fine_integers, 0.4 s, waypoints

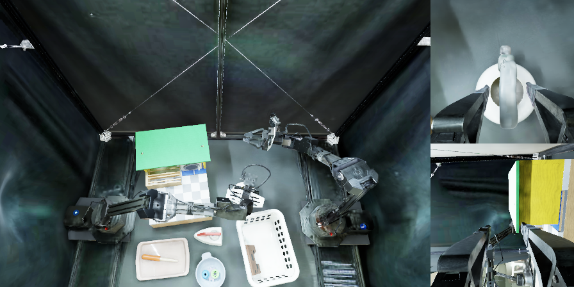R 307 -116 244, 13 99 1, 0 1 -100, 36. L 120 -122 115, 64 -18 -75, -25 -97 1, 45. Camera -218 11 1244, 44 0 -90, 2 -100 0
30717,-11583,24444,-15603,1013,-1070,3630,11957,-12191,11464,28232,-3603,10757,4481

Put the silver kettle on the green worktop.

30711,-11585,24467,-15596,1002,-1073,3630,12052,-12085,11116,28310,-3620,10796,3991
